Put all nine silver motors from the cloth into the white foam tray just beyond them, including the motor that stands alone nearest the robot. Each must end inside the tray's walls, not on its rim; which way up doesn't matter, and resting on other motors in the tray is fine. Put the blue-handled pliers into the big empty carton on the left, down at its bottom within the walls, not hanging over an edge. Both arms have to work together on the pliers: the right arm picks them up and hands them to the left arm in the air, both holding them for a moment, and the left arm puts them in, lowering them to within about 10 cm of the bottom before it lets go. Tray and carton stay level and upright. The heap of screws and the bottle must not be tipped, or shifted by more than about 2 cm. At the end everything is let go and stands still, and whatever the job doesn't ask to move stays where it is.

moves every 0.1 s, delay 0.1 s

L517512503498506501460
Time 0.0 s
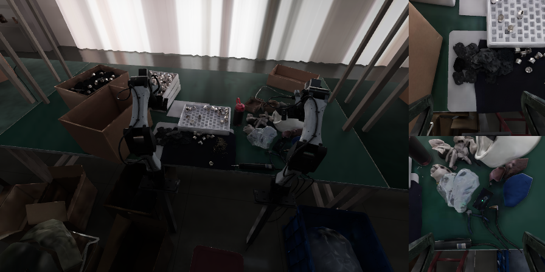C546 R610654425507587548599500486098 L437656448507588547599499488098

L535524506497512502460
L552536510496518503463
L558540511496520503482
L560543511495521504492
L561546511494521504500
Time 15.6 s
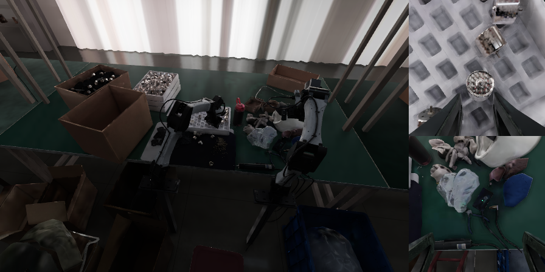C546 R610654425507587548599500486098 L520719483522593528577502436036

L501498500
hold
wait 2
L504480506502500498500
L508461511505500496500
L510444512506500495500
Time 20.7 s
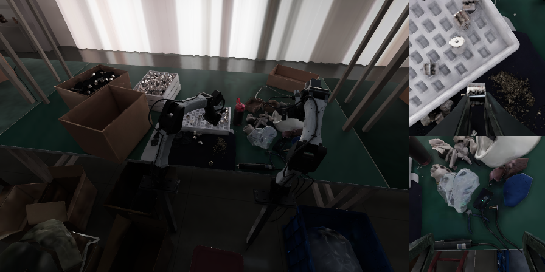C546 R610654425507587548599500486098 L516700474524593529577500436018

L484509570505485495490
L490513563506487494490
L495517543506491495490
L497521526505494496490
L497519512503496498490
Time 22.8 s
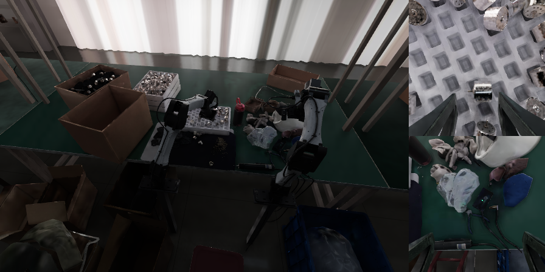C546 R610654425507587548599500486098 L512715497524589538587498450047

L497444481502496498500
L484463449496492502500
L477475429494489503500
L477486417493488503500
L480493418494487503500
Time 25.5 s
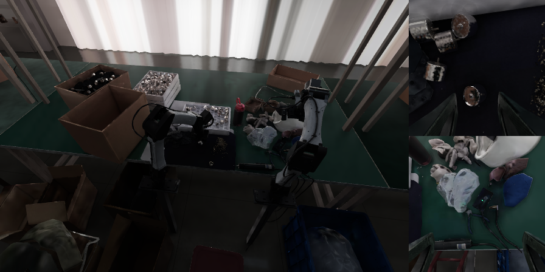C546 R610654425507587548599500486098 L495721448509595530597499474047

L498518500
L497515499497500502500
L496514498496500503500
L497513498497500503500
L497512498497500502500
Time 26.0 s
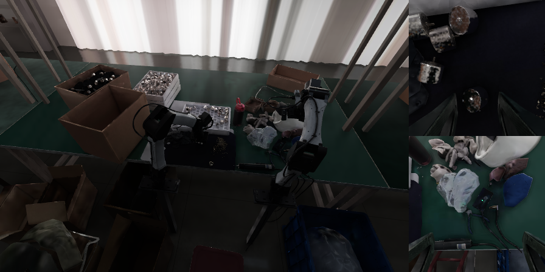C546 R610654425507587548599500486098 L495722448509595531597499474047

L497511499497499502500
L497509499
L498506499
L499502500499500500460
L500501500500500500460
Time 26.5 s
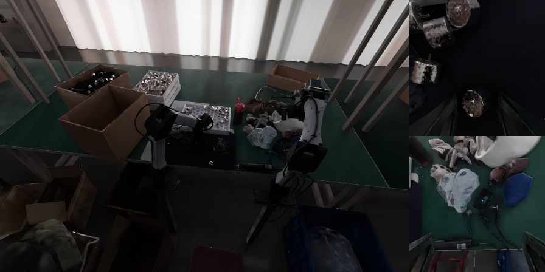C546 R610654425507587548599500486098 L495725448507595529597500474038

L500501499500500500471
L500501499500500500472
L500501499500500500472
L499501499
L499501499
L505481506502500498490
L511461513505500495490
L514436527507497493490
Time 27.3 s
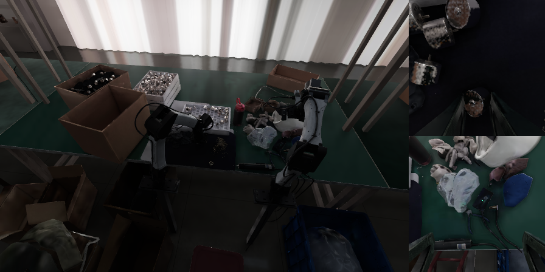C546 R610654425507587548599500486098 L494724447506596527597502474030

L519414542509495489490
L509425555504486489490
L497447559498479490490
L491479565492470489490
L492497567490465487490
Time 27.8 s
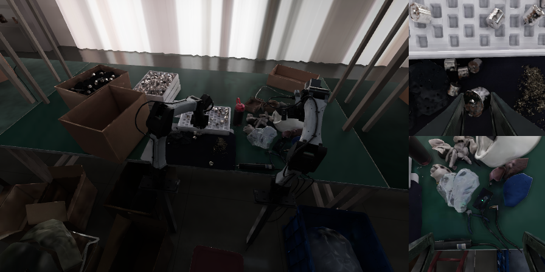C546 R610654425507587548599500486098 L495703465507595530599496490030

L498505565493466485490
L502508561496469484490
L505516539498478488490
L505524521499486491490
L506520509500492493490
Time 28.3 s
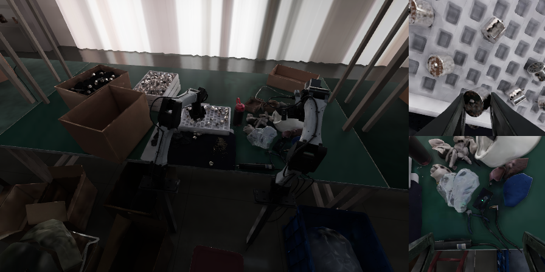C546 R610654425507587548599500486098 L492712487508597523594485530030

L504519501499496496490
L502513499498498498490
L501507499
L502501500499499498514
L502499501500500498508
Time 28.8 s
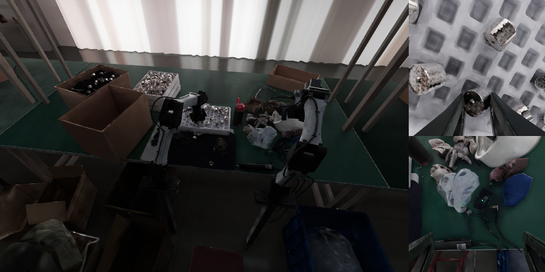C546 R610654425507587548599500486098 L493718489509597523592483534030

L502499501500500498506
L502499501
hold
hold
hold
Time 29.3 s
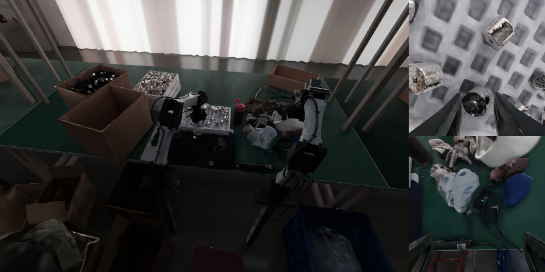C546 R610654425507587548599500486098 L494718488511597523592482534038

hold
L502481507503499498500
L505463513506499497500
L505447511506496498500
L505439508506493499500
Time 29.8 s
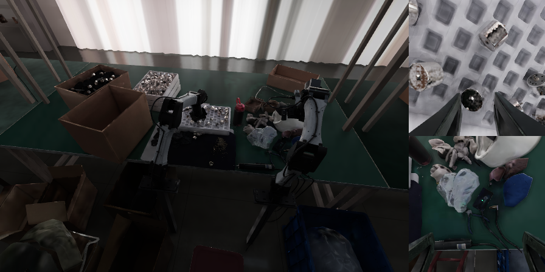C546 R610654425507587548599500486098 L494712490512596524592480535038

L495457477501483505500
L486476449497473511500
L482488433496465514500
L484488436501460515500
L484495447504461514500
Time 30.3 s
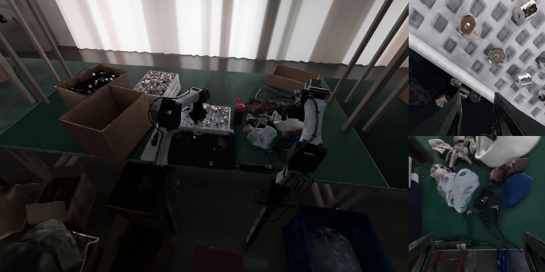C546 R610654425507587548599500486098 L491706471493599516579496561038

L482503452505463513500
L485514469506472510500
L489520483506480507500
L492515494506488504500
L495511498506494503500
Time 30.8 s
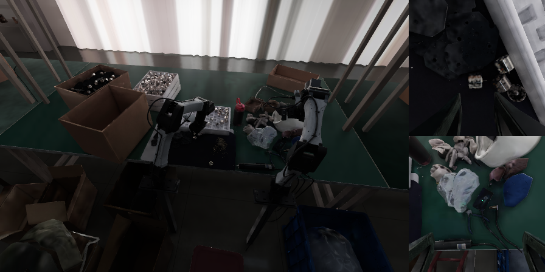C546 R610654425507587548599500486098 L486715458477597510554504584038

L497503499505497503500
L498498499503499503500
L499494500503500503500
L499494500503501503500
L499494500503502503500
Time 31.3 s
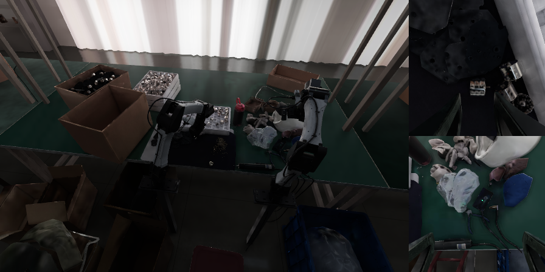C546 R610654425507587548599500486098 L485718458477597511551503586038

L499494500503502503500
L499495500502501502500
L499496500
L499496501
L500496500
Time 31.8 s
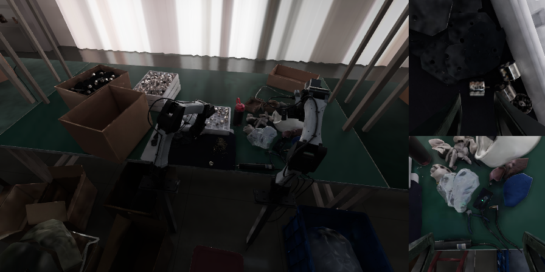C546 R610654425507587548599500486098 L485717458474596513552502585038

L501497500
L501497500
L501497500
L500498500
hold
hold
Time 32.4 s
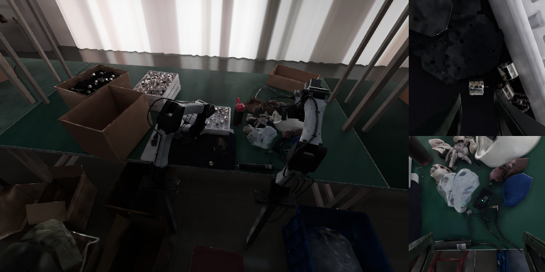C546 R610654425507587548599500486098 L485716458475596514552501585038

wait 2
L498509497
L497517495
L497519496
L499516499
L501510501
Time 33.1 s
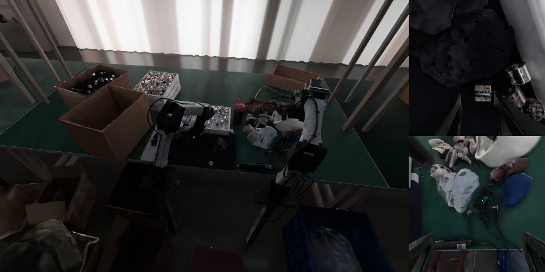C546 R610654425507587548599500486098 L484721457475596514552501585038

L501508500
L500507500
L500507500
L500507500
L500507500
L500507499
L499507499
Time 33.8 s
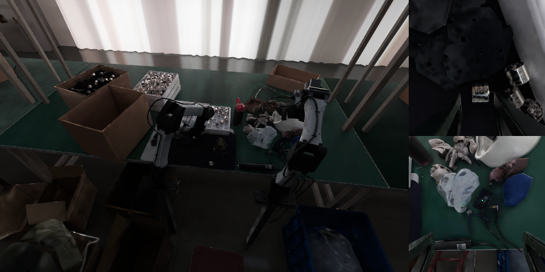C546 R610654425507587548599500486098 L485721457475596515552500585038

L499506499
L499505499
L500503499
hold
hold
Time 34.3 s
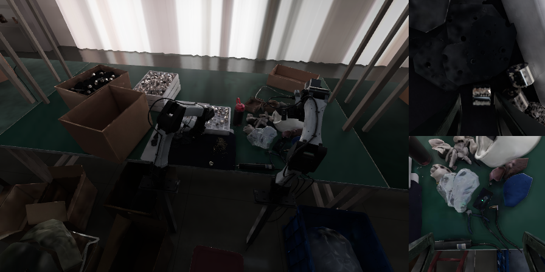C546 R610654425507587548599500486098 L485722457474596514552502585038

hold
L500500500500500500463
L500500500500500500463
L500500500500500500483
L500501499500500500483
L501495502501500499483
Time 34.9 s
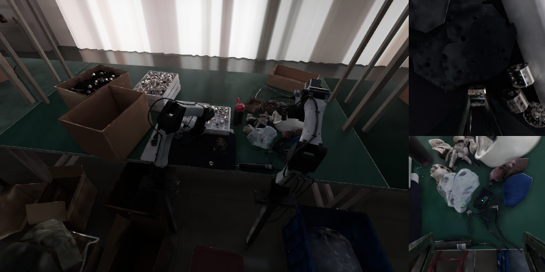C546 R610654425507587548599500486098 L485722457474596514552502585018

L503490504
L504479506503500498490
L507468510505500496490
L513443523508503493490
L518420535512505490490
L519428548511515489490
L512447552507524491490
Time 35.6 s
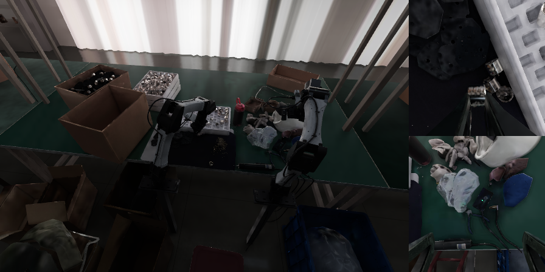C546 R610654425507587548599500486098 L489709463479596519555496584018

L510473560505533491490
L514492566505540490490
L519507565505541490490
L522511561506540489490
L519519540505531491490
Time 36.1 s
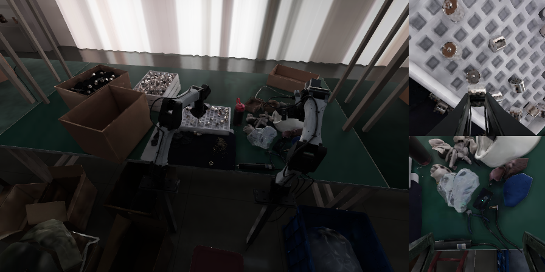C546 R610654425507587548599500486098 L494704489502595530578480559018

L514526521504522494490
L508522506502514497490
L504522499500508499490
L501513499499505499490
L500505500500503499490
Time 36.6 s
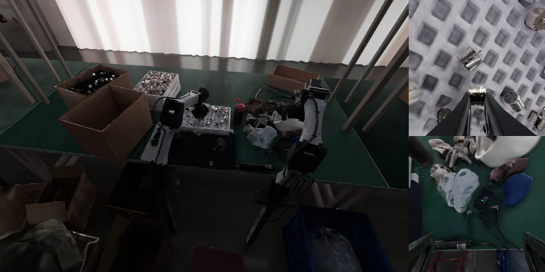C546 R610654425507587548599500486098 L498715496514593533588473540018

L500500501500502499519
L500498501500502499519
L500498502501502499515
L499498502
L499498501
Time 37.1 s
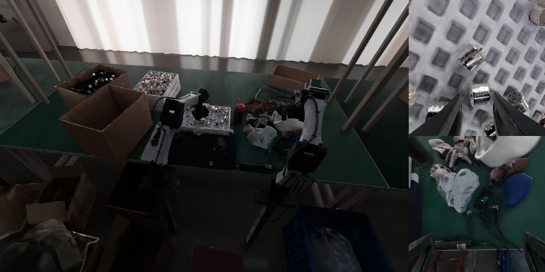C546 R610654425507587548599500486098 L498716496515593532588473538036

L498498500
L499497501
L500497501
L500496501
L500497501
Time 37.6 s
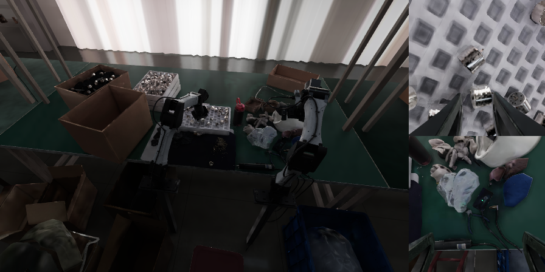C546 R610654425507587548599500486098 L498716496515594532589473538036

L500497501
L500497501
L500497500
L500497500
L500497500
L500497500
L500497500
L500497500
L500497500
L500498500
L500497500
L500497500
L500497500
L501497500
L501498500
L501499500
L500499500
L500500500
L504479507503500498500
L507458514506500497500
L501448499507506501500
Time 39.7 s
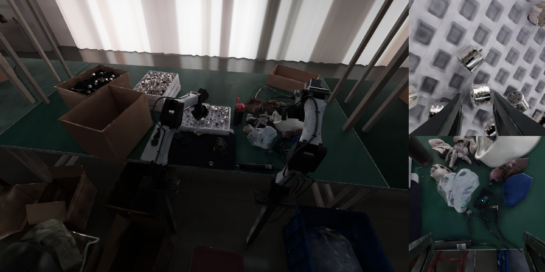C546 R610654425507587548599500486098 L498713497515593532588472538036

L495448483508512506500
L481472450505524516500
L471494429504532525500
L473516429504536527500
L477525440506536526500
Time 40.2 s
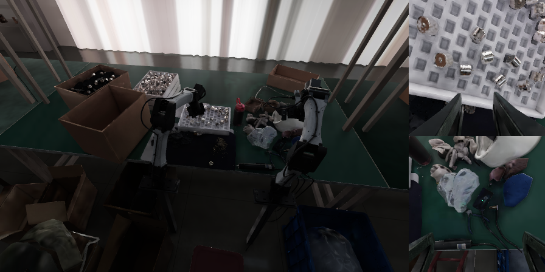C546 R610654425507587548599500486098 L490700477512592536598483511036

L484536469505526520500
L490545491503517515500
L496542504501509511500
L496539502498505509500
L497531500496503507500
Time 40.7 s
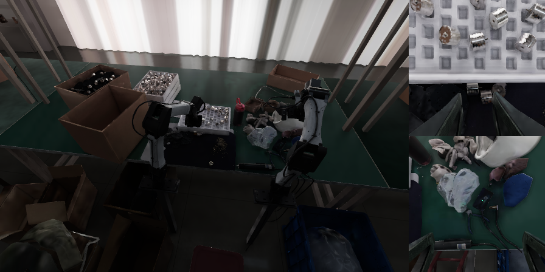C546 R610654425507587548599500486098 L487710472509590542599495489036

L497524499496502506500
L498518499497501505500
L498517499497501505500
L498517499497501505500
L498517499497501505500
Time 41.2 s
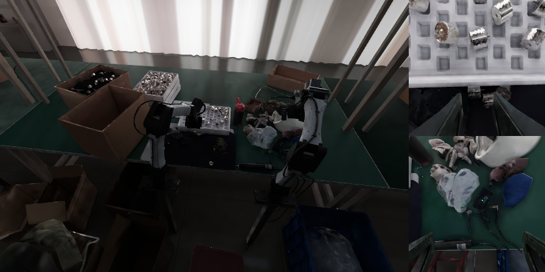C546 R610654425507587548599500486098 L486713472508591541599497487036

L498514499497501504500
L500507499
L501503500
L501500500
hold
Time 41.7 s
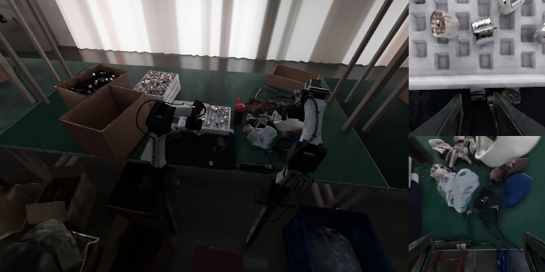C546 R610654425507587548599500486098 L486716471505592539599500487036

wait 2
L500507499500497498500
L500514498500494497500
L499518497499495498500
L498519496498496499500
L499512498499497499500
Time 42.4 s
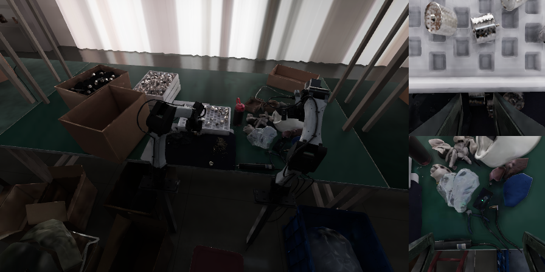C546 R610654425507587548599500486098 L486720471505592539599499489036

L499506498
L499503498
L499503498
L499503498
L499503498
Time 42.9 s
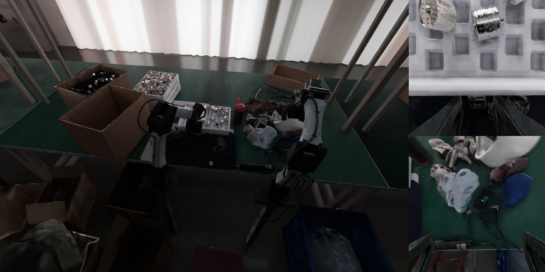C546 R610654425507587548599500486098 L486721471505592539599499490036

L499501499
hold
hold
hold
L500500500500500500465
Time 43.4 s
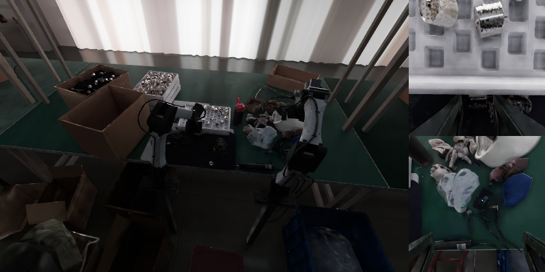C546 R610654425507587548599500486098 L486722471505592539600498491036

L500500500500500500465
L500500500500500500483
L500500500500500500483
L500494501500500500483
L501489502501500499490
L502479503
L502469503
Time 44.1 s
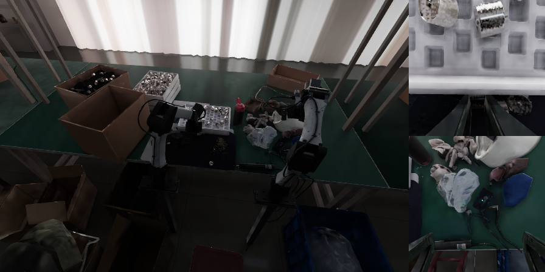C546 R610654425507587548599500486098 L486722471505592539600498491018

L504449504504500497490
L507430507508500495490
L507423520511506497490
L505426530511512499490
L498453548508524506490
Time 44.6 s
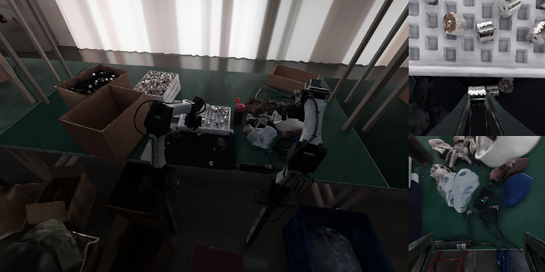C546 R610654425507587548599500486098 L486705472505592539599500488018

L491476561506534511490
L489495573505540514490
L490503573504545516490
L496505567505543513490
L498507561507539510490
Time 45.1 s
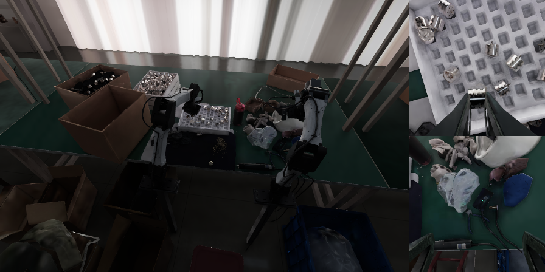C546 R610654425507587548599500486098 L482703497506591542588515455018

L501517538505530506490
L502526521503521504490
L504522510502513501490
L502522502500508500490
L501517499498505499490
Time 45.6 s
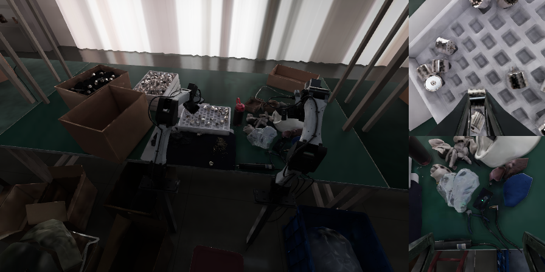C546 R610654425507587548599500486098 L482712510511588546570525433018

L500511498498504499490
L500505500499503498522
L500503500499503498522
L500502500499502498517
hold
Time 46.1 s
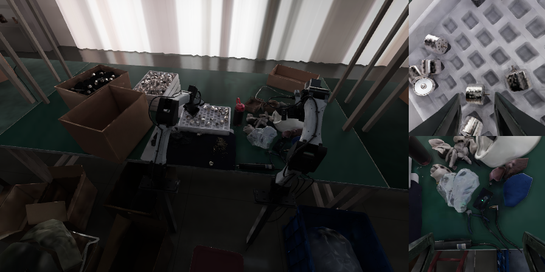C546 R610654425507587548599500486098 L482714510512589544569525432039

hold
hold
hold
hold
hold
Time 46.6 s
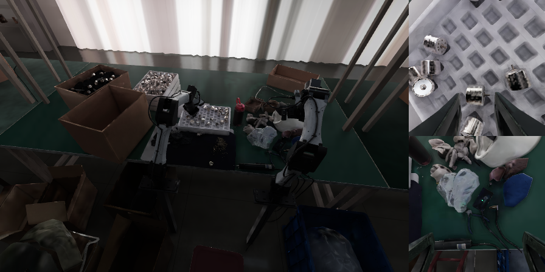C546 R610654425507587548599500486098 L482714510514589544568523431039

hold
L502480507503500499500
L504458513507500498500
L507448497505507502500
L509446478504513506500
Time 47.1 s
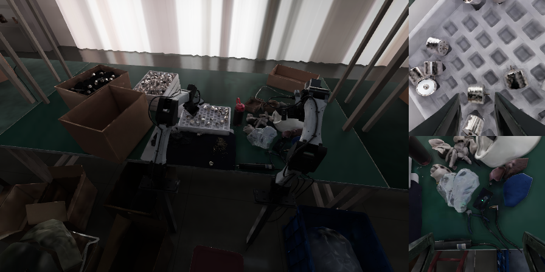C546 R610654425507587548599500486098 L482710510514589543568524430039

L512460447500524512500
L517465427500532515500
L521472416500538518500
L520480418501540519500
L516490428502537518500
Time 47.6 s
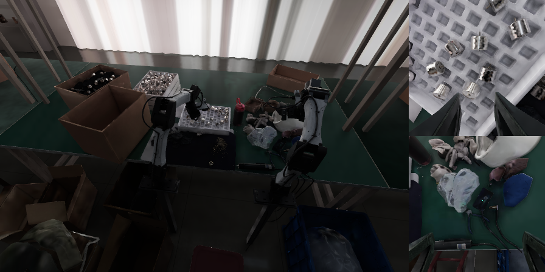C546 R610654425507587548599500486098 L488705482513594530531525408039

L512498435502533517500
L506512460503523512500
L501522484504514508500
L498520499505507505500
L497516501503503504500
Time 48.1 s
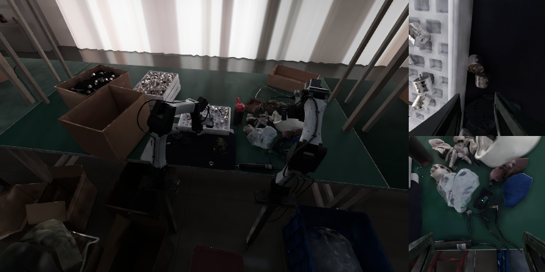C546 R610654425507587548599500486098 L492713465510596527499528404039

L497509501502502503500
L497504501502501503500
L498500500
L499498501
L498498500
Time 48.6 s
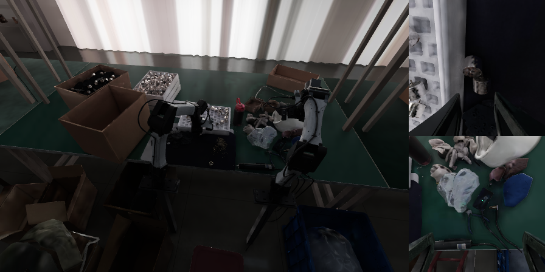C546 R610654425507587548599500486098 L491716466509596528497528404039

L498497501
L498497501
L499497501
L500497500
L501497500
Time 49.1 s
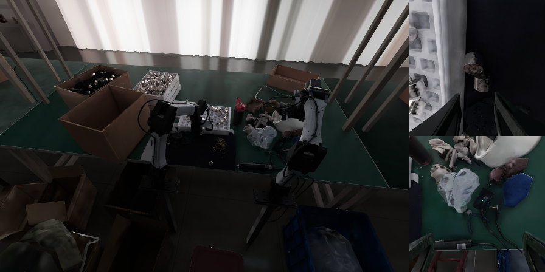C546 R610654425507587548599500486098 L490716466507596529497529404039

L501497500
L502497500
L502497500
L501497500
L501497500
L501497500
L501497500
L501497500
L501497500
L501498500
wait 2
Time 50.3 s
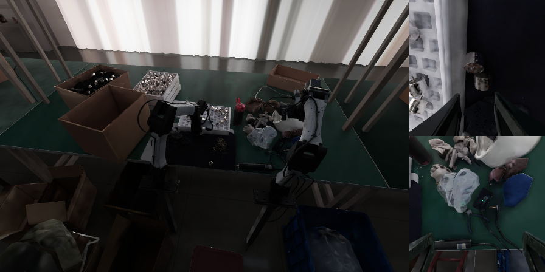C546 R610654425507587548599500486098 L490715466507595529497530405039

hold
L498502501496502500500
L497504502493505500500
L497505503492506500500
L500505507493506498500
L500509505494504499500
L501511504495503499500
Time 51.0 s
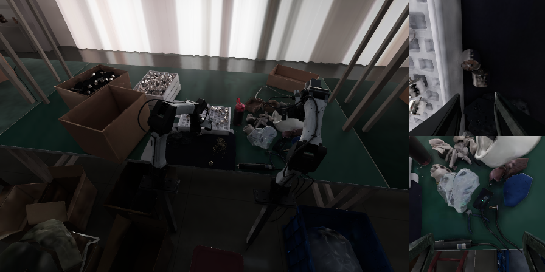C546 R610654425507587548599500486098 L490715465507597525491525404039

L502519503496502499500
L502527504496501499500
L501530503496500499500
L498533497494500501500
L497527495494500501500
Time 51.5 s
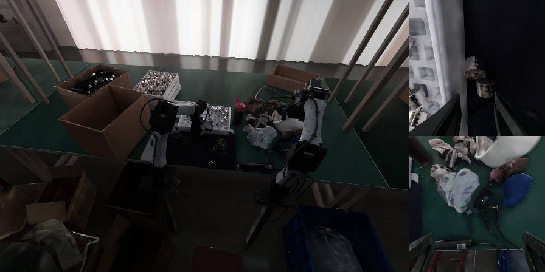C546 R610654425507587548599500486098 L491719467509596525490526404039

L497520495495500501500
L497516496495500500500
L497515496495500500500
L498515497495500500500
L498515497495500500500
